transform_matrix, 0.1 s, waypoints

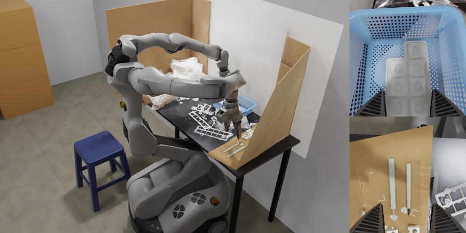R 230 -224 109, 19 6 -98, -32 95 0, 78. L 422 144 27, 13 -34 -93, -93 -36 0, 73. Base. Camera -573 -1497 1226, 28 78 -56, 94 -34 0
right matrix: -0.929 -0.316 0.194 0.230 -0.309 0.949 0.063 -0.224 -0.204 -0.001 -0.979 0.109; gripper: 0.078
left matrix: 0.340 -0.931 0.131 0.422 -0.867 -0.365 -0.339 0.144 0.363 0.002 -0.932 0.027; gripper: 0.073
base: 0.000 0.000 0.000

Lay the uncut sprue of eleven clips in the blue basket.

right matrix: -0.928 -0.313 0.200 0.230 -0.305 0.950 0.070 -0.224 -0.212 0.004 -0.977 0.108; gripper: 0.080
left matrix: 0.339 -0.930 0.143 0.421 -0.866 -0.368 -0.340 0.145 0.369 -0.008 -0.930 0.019; gripper: 0.090
